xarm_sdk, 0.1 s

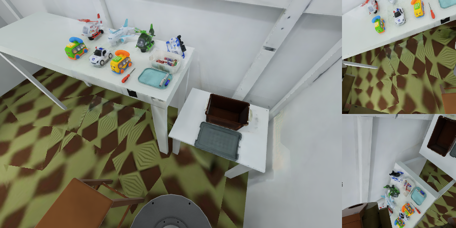R 415 -457 601, 72 -1 -69, -69 3 -72, 84. L 422 450 602, 70 -1 -72, -48 -75 -46, 84. Base. Head 0 57. Camera 216 0 552, 54 1 -84, 1 -100 0
right.set_servo_cartesian([414.8, -456.7, 601.4, -134.0, 1.0, -91.5])
right.set_gripper_position(847)
left.set_servo_cartesian([421.6, 450.5, 601.7, -147.4, -31.9, -50.9])
left.set_gripper_position(847)
base.move(0.0, 0.0, 0.0)
head.move(0.0, 57.2)

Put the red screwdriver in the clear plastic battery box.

right.set_servo_cartesian([414.8, -456.8, 601.5, -134.0, 1.0, -91.5])
base.move(8.9, -3.5, 0.1)
